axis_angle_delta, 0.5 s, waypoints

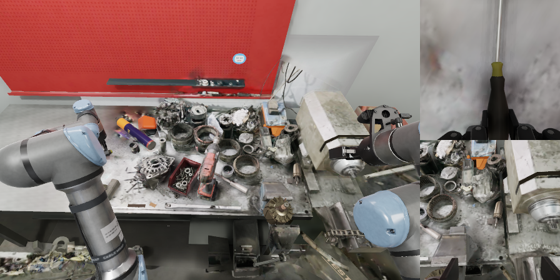R 375 -412 441, 51 -1 -86, 1 -100 1, 87. L 662 549 36, -1 0 -100, 85 52 -1, 25. Camera -52 -24 959, 67 3 -74, 5 -100 1

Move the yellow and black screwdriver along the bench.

left position: 0.1 0.1 2.2; rotation: 0.46 -0.89 0.00 0.3; gripper: 0.0
